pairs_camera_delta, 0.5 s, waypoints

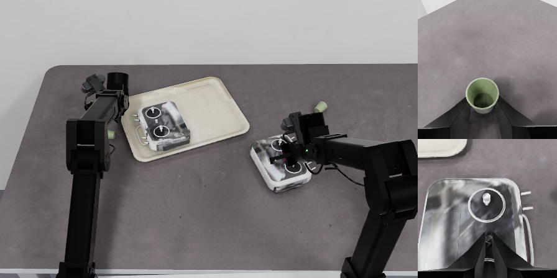R 222 41 1224, -22 8 97, 94 -24 24, 8. L -362 -96 1399, -57 2 82, 69 -53 50, 27. Camera 979, 0 -68 -73

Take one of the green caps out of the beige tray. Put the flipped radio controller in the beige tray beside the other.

R: position x=-3 y=-24 z=-22 rotation rx=+0.2 ry=+0.1 rz=-0.1 grip=-8 | L: position x=+28 y=+29 z=-99 rotation rx=-14.2 ry=+18.1 rz=-16.3 grip=-10
